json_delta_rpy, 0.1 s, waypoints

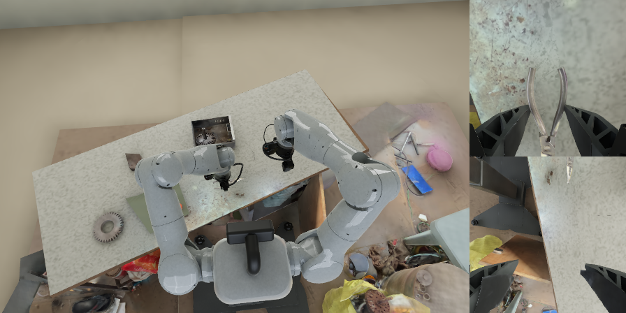R 387 -175 280, 0 -1 -100, 99 15 0, 78. L 394 70 64, 0 0 -100, 99 16 0, 39. Camera -97 45 1282, 46 -3 -89, -8 -100 -1

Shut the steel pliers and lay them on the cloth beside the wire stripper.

{"right": {"rotation": {"roll": 0.0, "pitch": 0.1, "yaw": 0.4}, "grip": 1.00}, "left": {"position": {"x": 36.5, "y": 83.5, "z": 20.2}, "rotation": {"roll": -0.4, "pitch": -5.2, "yaw": 16.8}, "grip": 0.00}}
